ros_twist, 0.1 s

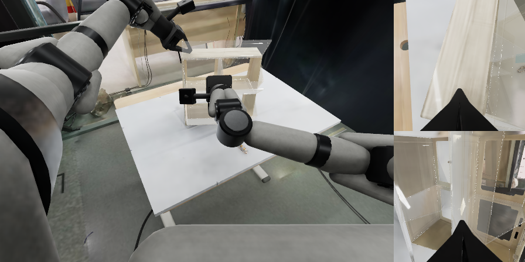R 574 3 181, 86 6 -51, 51 4 86, 0. L 694 86 263, 21 -69 -69, -96 -27 -2, 0. Base. Camera 63 60 536, 69 0 -72, 0 -100 0

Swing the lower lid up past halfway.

right_twist: {linear: {x: 0.000, y: 0.000, z: 0.000}, angular: {x: 0.00, y: 0.00, z: 0.00}}
right_gripper: {position: 0.000}
left_twist: {linear: {x: 0.000, y: 0.000, z: 0.000}, angular: {x: 0.00, y: 0.00, z: 0.00}}
left_gripper: {position: 0.000}
cmd_vel: {linear: {x: 0.000, y: 0.000}, angular: {z: 0.00}}
